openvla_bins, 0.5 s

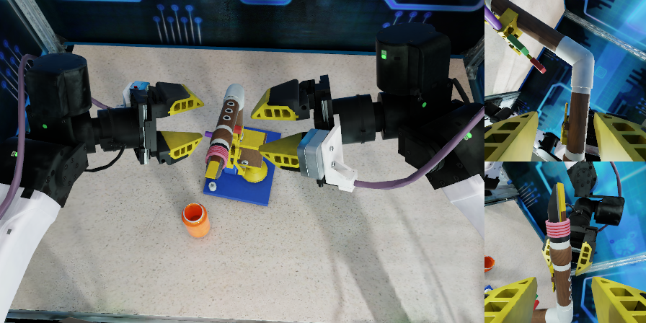R 28 -39 482, -97 11 23, -22 -79 -57, 48. L -70 -60 556, 90 -15 40, 11 -83 -55, 50. Camera 826, 1 -43 -90

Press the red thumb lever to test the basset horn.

128 128 128 128 128 128 132 128 128 128 128 129 128 138
